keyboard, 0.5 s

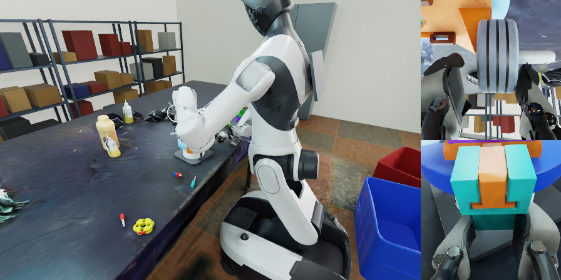R -5 617 1135, -91 14 -39, -39 1 92, 34. L -165 502 1064, -19 86 47, -92 1 -39, 45. Camera 684, 0 47 88, 100 0 0

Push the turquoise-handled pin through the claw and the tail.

R> x34 L> d9 r36 s22 x1
